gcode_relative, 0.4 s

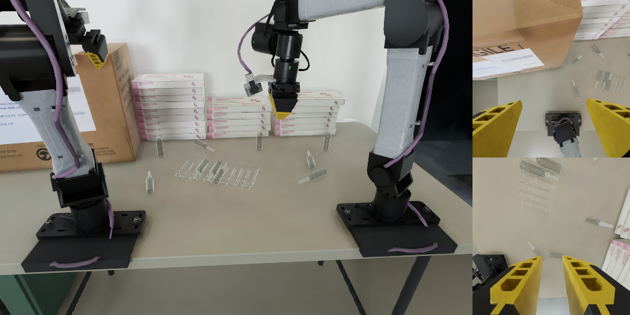R 236 -110 170, 1 7 -100, 100 2 1, 28. L 193 360 307, 44 1 -90, 1 -100 -1, 94. Camera -454 42 411, 88 -5 -47, -5 -100 0

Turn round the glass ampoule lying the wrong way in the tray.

T1 G91 G1 X-5.9 Y34.2 Z-23.4 A-3.2 B-0.2 C10.5 S26.9
